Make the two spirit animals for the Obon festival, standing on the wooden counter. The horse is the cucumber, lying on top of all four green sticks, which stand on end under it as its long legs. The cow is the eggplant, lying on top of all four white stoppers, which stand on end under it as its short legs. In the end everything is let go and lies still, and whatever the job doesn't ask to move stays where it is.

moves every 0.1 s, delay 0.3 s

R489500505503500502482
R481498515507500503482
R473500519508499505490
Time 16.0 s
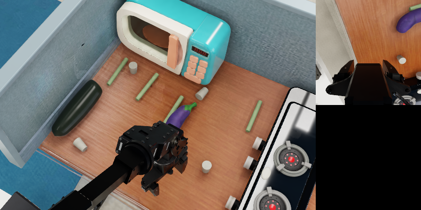C561 R507694323502600497427499432056

R468501522509499506500
R474500518508499505500
R475501517508499505500
R470504519508499507500
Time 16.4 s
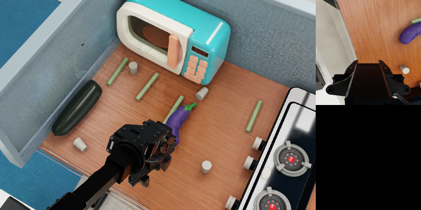C561 R499695327494600503426498432039

R470504519507499507500
R469504519507499506500
R468504520508499506500
R469504518508498506500
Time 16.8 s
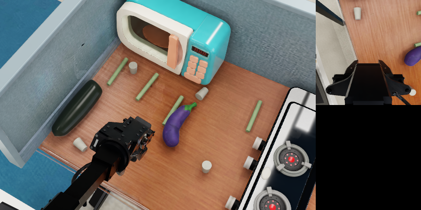C561 R488696333485598513427498432039

R474504515507498505500
R479504513505499504500
R483504512504499503500
R485503510504498502500
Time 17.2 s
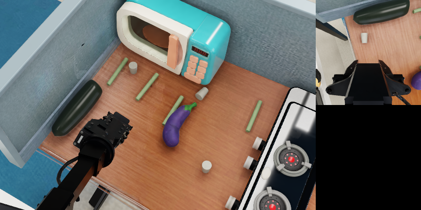C561 R476697339475594523427498431039

R491502507503499501500
R493503507503500501500
R493504507503500501500
R492504507
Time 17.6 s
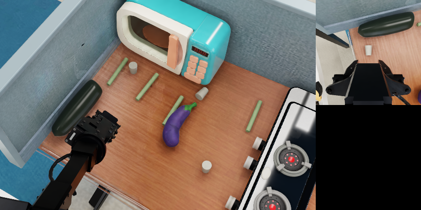C561 R469698342471592527428497431039

R493503506502499501500
R495505504
R499506504
R499506504
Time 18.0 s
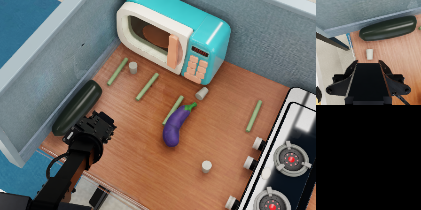C561 R467699344469591528428497430039

R499503504
R500500504
R499500504
R499500505
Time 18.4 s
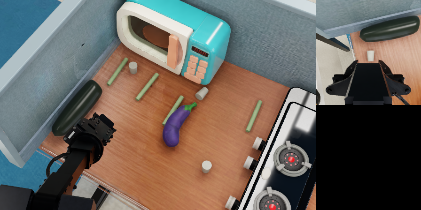C561 R466701344468590529429497430039

R499499505
R499500503
R500499502
hold
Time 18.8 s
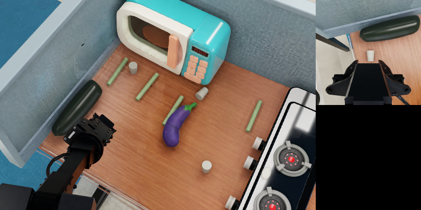C561 R466702344468590529429497430039

hold
R499501503
R499503506
R499504507501500500500
R499503507
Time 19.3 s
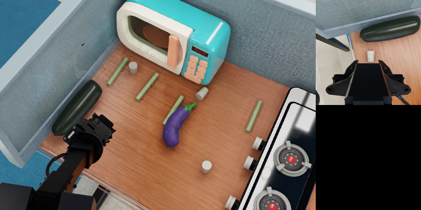C561 R466702344468590529429497430039

R499501505
R499503505
R499505505
R499506505
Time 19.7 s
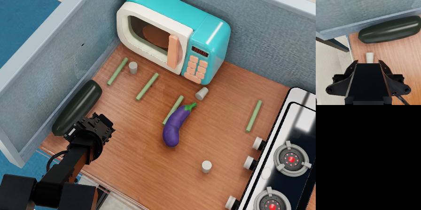C561 R465704346468590529428497430039

R498504504
R499504501
R501505499
R501507497499501500500
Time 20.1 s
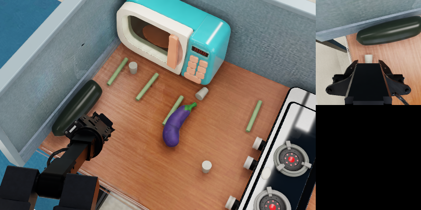C561 R465706347468590529428497430039

R502507497
R503507498
R503508498
R502507498499502500500
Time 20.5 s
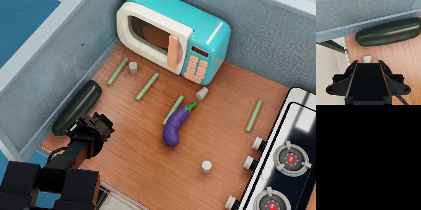C561 R465707348468590530428498430039

R502506499
R502505499
R502505498
R501504499
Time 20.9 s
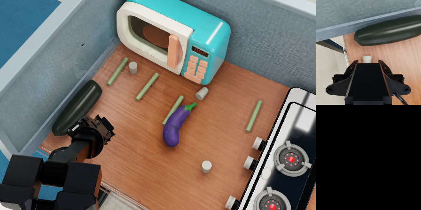C561 R465710348468590531428498430039

R501504499
R501504498
R502505498
R502505499
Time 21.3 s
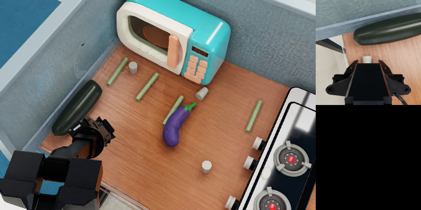C561 R465711348468590531428498431039

R501505498
R502504498
R502504499
R501504498
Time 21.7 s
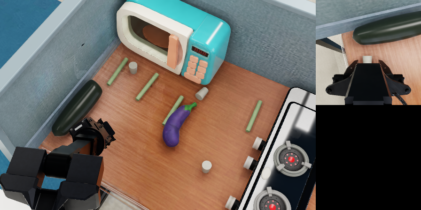C561 R465713348468590531428498430039

R500500500500500500500
hold
hold
hold
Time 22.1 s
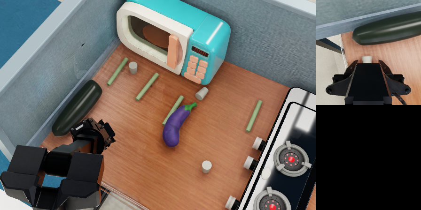C561 R465713348468589531428499430039

R501501499500501500471
R501501499500500500471
R500501499500500500484
hold
hold
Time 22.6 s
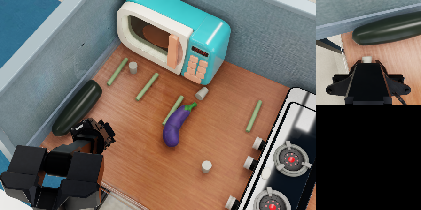C561 R465713349468589532428499431020

hold
R500500500500500500506
hold
hold
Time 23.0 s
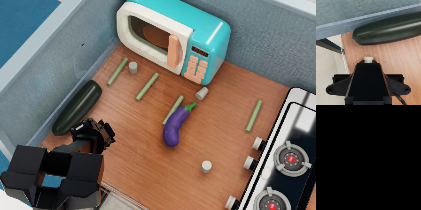C561 R464713349468589532428499430014

hold
R503493501
R505485503500500499500
R509482500497500496500
R513483497495500493500
R517484495493499490500
R519485493491499489500
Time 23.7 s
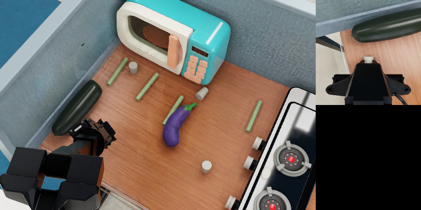C561 R466713347471591528427498431014

R521487493490500488500
R522487492489500488500
R522487492490500488500
R522488491490500487500
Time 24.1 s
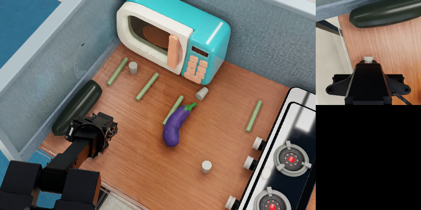C561 R473709343485598515428499430014

R523492490488500487500
R523495489487500488500
R523496489488501487500
R524497488488501487500
